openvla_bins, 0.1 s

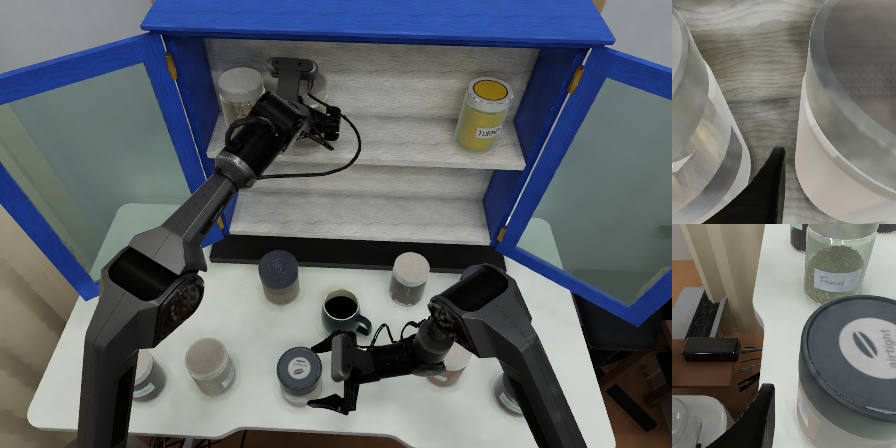R -37 290 878, -88 28 39, 3 -77 63, 99. L -58 -187 815, 10 -25 96, 99 11 -8, 90. Camera 965, 0 -62 -79

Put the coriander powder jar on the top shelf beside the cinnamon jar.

123 131 133 128 128 128 254 127 134 122 128 128 127 227
